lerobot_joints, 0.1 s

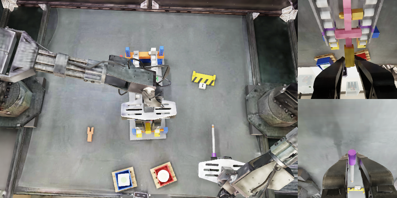R joints 46 8 29 -10 65 -38, -186 -235 51, 24 -3 -97, 2 100 -2, 12. L joints -3 28 -12 -18 73 -93, -99 -14 114, -31 -2 -95, 7 -100 0, 16. Camera -209 -11 784, 29 0 -96, 3 -100 1
{"right_j1.pos": 45.9, "right_j2.pos": 8.3, "right_j3.pos": 29.2, "right_j4.pos": -10.1, "right_j5.pos": 64.8, "right_j6.pos": -38.1, "right_grip.pos": 17, "left_j1.pos": -3.0, "left_j2.pos": 27.7, "left_j3.pos": -11.5, "left_j4.pos": -17.6, "left_j5.pos": 73.2, "left_j6.pos": -93.5, "left_grip.pos": 21}

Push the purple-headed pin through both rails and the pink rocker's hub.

{"right_j1.pos": 45.9, "right_j2.pos": 8.3, "right_j3.pos": 29.2, "right_j4.pos": -10.1, "right_j5.pos": 64.8, "right_j6.pos": -38.1, "right_grip.pos": 0, "left_j1.pos": -2.9, "left_j2.pos": 28.2, "left_j3.pos": -11.8, "left_j4.pos": -17.5, "left_j5.pos": 73.3, "left_j6.pos": -93.5, "left_grip.pos": 0}
